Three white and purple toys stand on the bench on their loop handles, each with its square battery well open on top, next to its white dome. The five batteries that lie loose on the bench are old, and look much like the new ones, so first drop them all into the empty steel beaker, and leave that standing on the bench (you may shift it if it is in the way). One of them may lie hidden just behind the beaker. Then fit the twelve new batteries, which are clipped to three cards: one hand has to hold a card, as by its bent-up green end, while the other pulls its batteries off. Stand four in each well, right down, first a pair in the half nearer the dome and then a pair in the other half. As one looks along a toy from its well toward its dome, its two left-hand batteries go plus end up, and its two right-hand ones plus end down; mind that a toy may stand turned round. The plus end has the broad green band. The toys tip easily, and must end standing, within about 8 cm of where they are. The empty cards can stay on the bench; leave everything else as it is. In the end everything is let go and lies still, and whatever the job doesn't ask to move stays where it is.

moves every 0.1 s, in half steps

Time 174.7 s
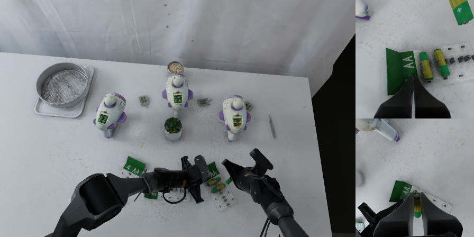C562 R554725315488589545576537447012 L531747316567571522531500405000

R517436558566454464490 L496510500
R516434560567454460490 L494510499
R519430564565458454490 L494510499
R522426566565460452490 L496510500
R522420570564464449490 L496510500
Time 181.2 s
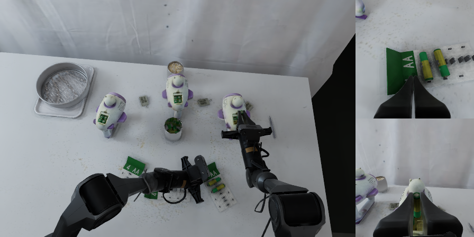C562 R559705363490509599600500510012 L531747316567571522531500405000

R501490494488502500490 L496510500
R502474492487500499490 L496510500
R502462492491500500490 L496510500
R502464497 L496510500
R499452502508500502490 L496510500
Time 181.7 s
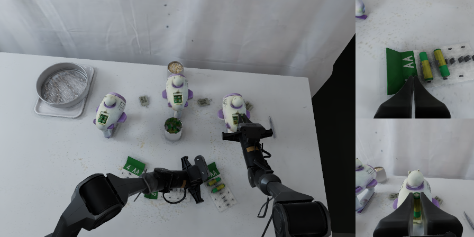C562 R560707361491523597600500509012 L531747316567571522531500405000

R500450504512500502490 L496510500
R499452506514500503490 L496510500
R499452506514500503490 L496510500
R499450506514500503490 L496510500
R499452506514500503490 L496510500
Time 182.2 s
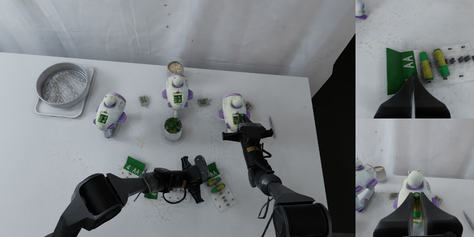C562 R560707361491523597600500509012 L531747316567571522531500405000

R499458506514500503490 L496510500
R500466507512500502490 L496510500
R500474507511500501490 L496510500
R499480506507500500490 L496510500
R500488504 L496510500
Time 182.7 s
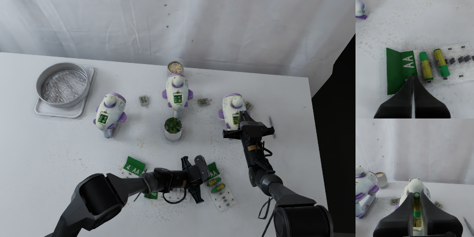C562 R560703361491518598600500509012 L531747316567571522531500405000

R499494502 L496510500
L496510500
L496510500
L496510500
R501502503 L496510500
R501504505 L496510500
R502506508 L496510500
R503512511500502500490 L496510500
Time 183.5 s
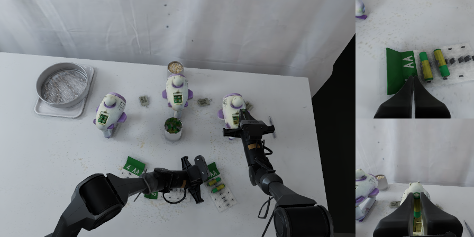C562 R559701362491517598600500509012 L531747316567571522531500405000

R503520506 L496510500
R502526504 L496510500
R503530502 L496510500
R503534502 L496510500
R502536501 L496510500
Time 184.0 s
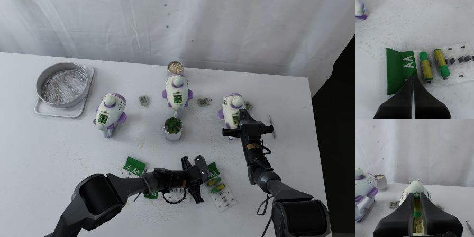C562 R559704363491516598600500509012 L531747316567571522531500405000

R502538501 L496510500
R502546501 L496510500
R500554500 L496510500
R499546497 L496510500
R500536496494500499490 L496510500
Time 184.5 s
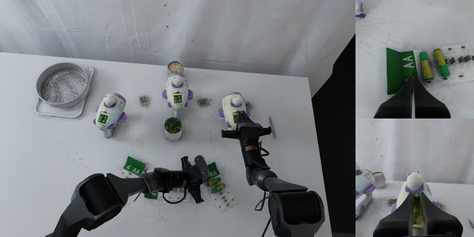C562 R560709364491515598600500509012 L531747316567571522531500405000

R500524496494500499490 L496510500
R499520495 L496510500
R499522495 L496510500
R499522495 L496510500
R499518495 L496510500
R499514495 L496510500
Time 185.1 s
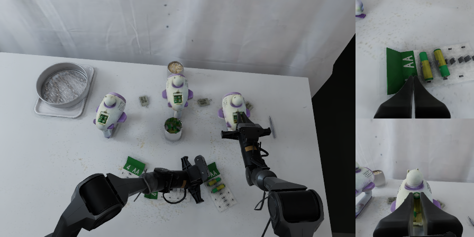C562 R560710364491516598600500509012 L531747316567571522531500405000

R500510496 L496510500
R499508497 L496510500
R501506498 L494510499
L496510500
L496510500
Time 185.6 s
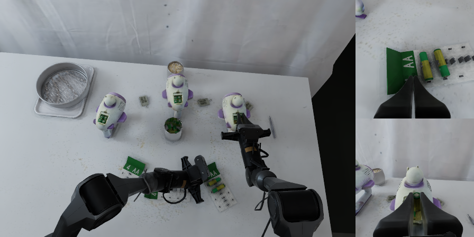C562 R560711364491517598600500509012 L531747316567571522531500405000

L494510499
L496510500
R500500500500500500514 L496510500
R500500500500500500511 L496510500
R500500500500500500507 L496510500
L496510500
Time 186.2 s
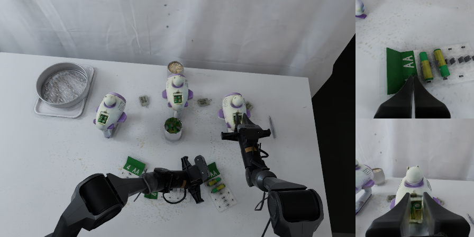C562 R560712364491517598600500509023 L531747316567571522531500405000

L496510500
L496510500
R500482479496500502500 L496510500
R499466458494500506500 L496510500
R488480429475504523500 L496510500
R474500412458508538500 L496510500
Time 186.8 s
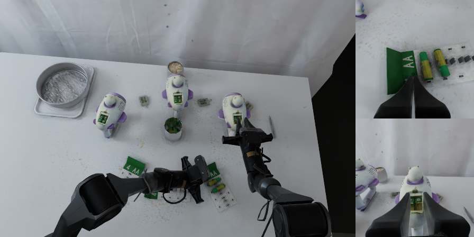C562 R559708356491524597600506507023 L531747316567571522531500405000

R468526410444512549500 L496510500
R470538416438516552500 L496510500
R472542424436522551500 L496510500
R473544427437526549500 L496510500
R473542434437528545500 L496510500
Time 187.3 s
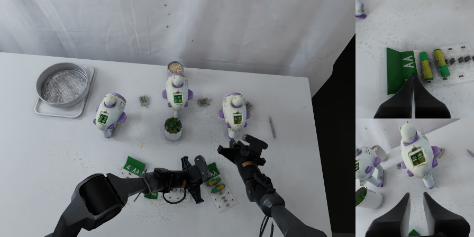C562 R553717339490560579591537484023 L531747316567571522531500405000

R473534443438530543500 L496510500
R471530446438534540500 L496510500
R471532446437536538500 L496510500
R475534447435536529500 L496510500
R477538448433534524500 L496510500
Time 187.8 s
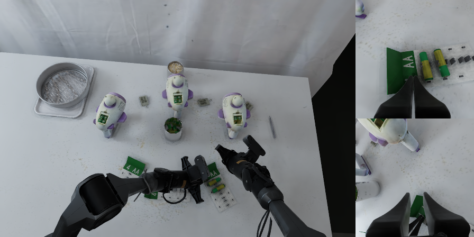C562 R548725327487586548572542445023 L531747316567571522531500405000

R475546447431536520500 L496510500
R475548447428536517500 L496510500
R477554448427536511500 L496510500
R478556450426534508500 L496510500
R485560462441526506500 L496510500
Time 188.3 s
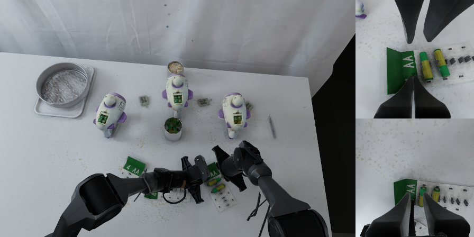C562 R544737318485599506552513416023 L531747316567571522531500405000

R490562473457520503500 L496510500
R494552487477510500500 L496510500
R498542496488506500500 L496510500
R499522502 L496510500
R500508504 L496510500
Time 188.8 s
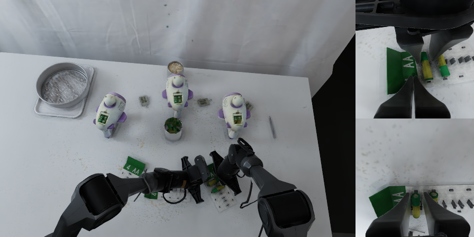C562 R543747314485598491547500412023 L531747316567571522531500405000

R500500504 L496510500
L496510500
L496510500
L496510500
L496510500
L496510500
L496510500
L496510500
L496510500
L496510500
L496510500
L496510500
R500500500500500500478 L496510500
R500500500500500500478 L496510500
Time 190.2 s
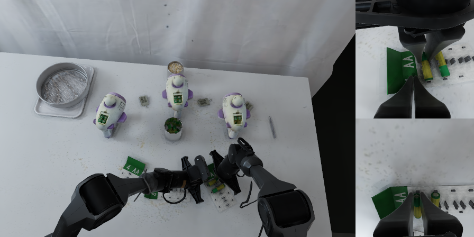C562 R543747315484598492547500412012 L531747316567571522531500405000

R500500500500500500489 L496510500
R500500500500500500489 L496510500
R500500500500500500489 L496510500
R500476500 L496510500
R500452500 L496510500
R506428510523488500490 L496510500
R510412519545474498490 L496510500
R519418527562462492490 L496510500
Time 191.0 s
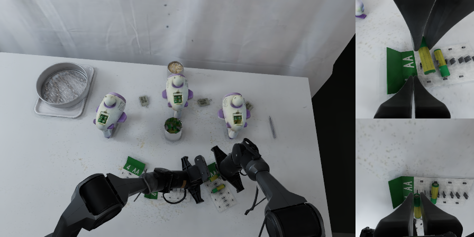C562 R543736317483598505551513415012 L531747316567571522531500405000

R523432529567454488490 L496510500
R523442532568450481490 L496510500
R522444533568448477490 L496510500
R521446535567448471490 L496510500
R521444535566448469490 L496510500
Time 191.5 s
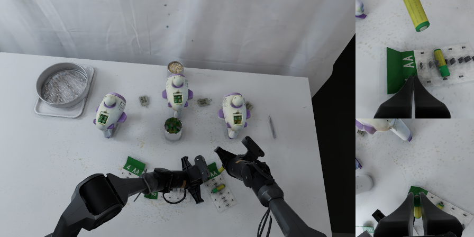C562 R548724324487589545576538447012 L531747316567571522531500405000

R522444538565450463490 L496510500
R519442539564452461490 L496510500
R525440542564456456490 L496510500
R526436543565458452490 L496510500
R528430544564462449490 L496510500
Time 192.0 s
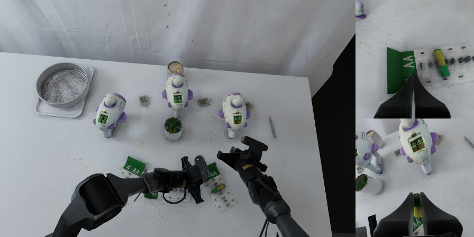C562 R553714333489566574595529489012 L531747316567571522531500405000

R527426545566464445490 L496510500
R526424543558474450490 L496510500
R524426539552480458490 L496510500
R514452524533486470490 L496510500
R504478509517492482490 L496510500
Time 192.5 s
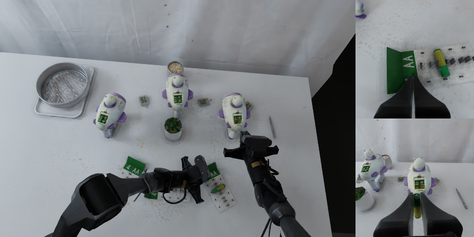C562 R558700341491540591600503509012 L531747316567571522531500405000

R498496499505494491490 L496510500
R498502496501496494490 L496510500
R498502496 L496510500
R498502496 L496510500
R498502496 L496510500
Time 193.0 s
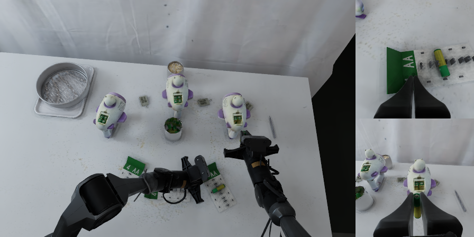C562 R558701341491540591600501510012 L531747316567571522531500405000

L496510500
L496510500
L496510500
L496510500
L496510500
L496510500
R497490533512500502490 L496510500
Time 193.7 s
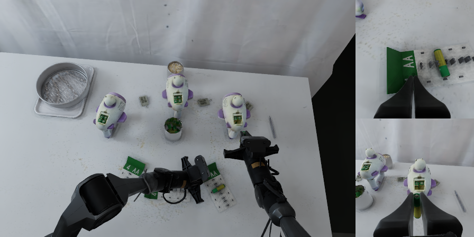C562 R558701342490539591599500511012 L531747316567571522531500405000

R493482565524500502490 L496510500
R491476589535500504490 L496510500
R493470597541500505490 L496510500
R496488576531502506490 L496510500
R500506553520502505490 L496510500
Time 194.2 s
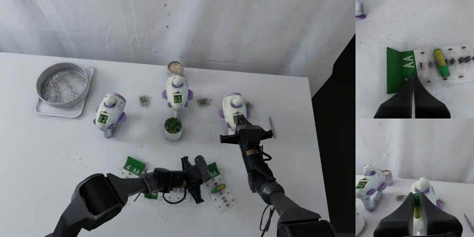C562 R556700356488521597599499512012 L531747316567571522531500405000

R502514529510502503490 L496510500
R503514515505502503490 L496510500
R503504511 L496510500
R504498509 L496510500
R505496507 L496510500
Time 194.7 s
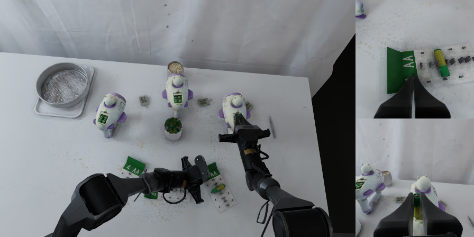C562 R555703358488518598599499512012 L531747316567571522531500405000

R505494507 L496510500
R505494507 L496510500
R505496507 L496510500
R504496505 L496510500
R504498505 L496510500
R503498502 L496510500
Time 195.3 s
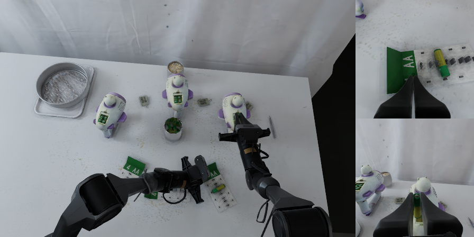C562 R555702359488518598599500512012 L531747316567571522531500405000

L496510500
L496510500
L495510501
L496510500
R500506500 L496510500
R502514501 L495510501
